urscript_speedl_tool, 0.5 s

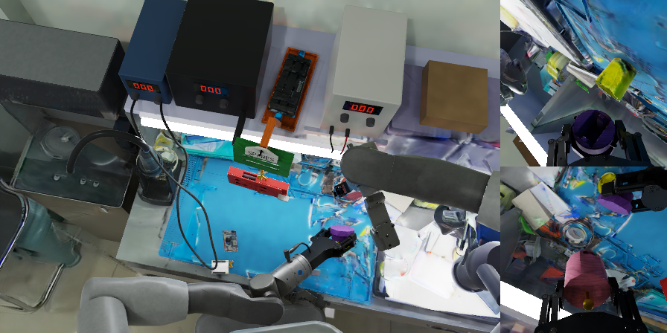R 227 882 300, 13 97 21, -91 20 -36, 55. L 223 1022 227, 75 33 58, -62 67 41, 57. Camera 1163, 0 93 37, 100 0 0

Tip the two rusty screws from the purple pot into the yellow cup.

speedl(in_tool([0.000, 0.000, 0.000, 0.00, 0.00, 0.00]), a=5) # right
rq_move(97) # right
speedl(in_tool([0.005, 0.075, -0.077, -0.21, 0.35, -1.12]), a=5) # left
rq_move(91) # left
